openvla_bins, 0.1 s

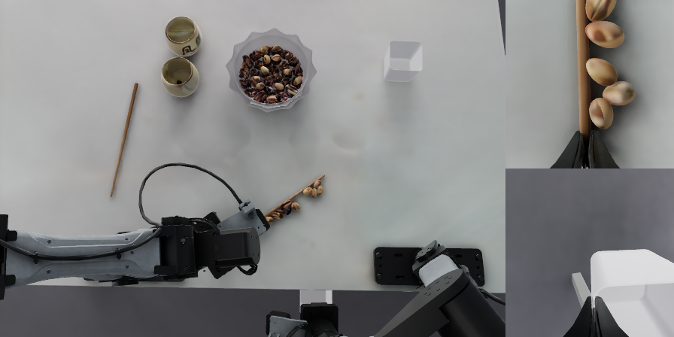R 122 299 892, -3 -5 100, 0 -100 -5, 2. L -43 139 851, 28 4 96, 56 80 -20, 6. Camera 872, -4 -23 -97

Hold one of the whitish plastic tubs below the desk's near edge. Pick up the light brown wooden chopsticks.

128 128 128 128 128 128 0 130 128 128 128 130 139 5
